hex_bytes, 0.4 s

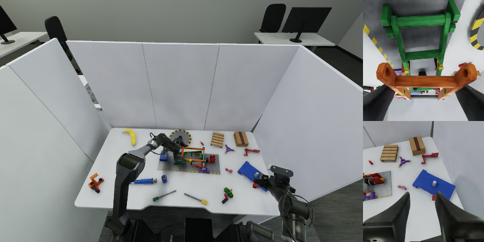R 387 666 270, 19 67 71, 96 2 -27, 36. L 15 847 504, 65 76 3, 10 -12 99, 89. Camera 944, 0 73 68, 100 0 0

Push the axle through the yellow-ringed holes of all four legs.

800800800800800800A4781F7F78278008008003C9
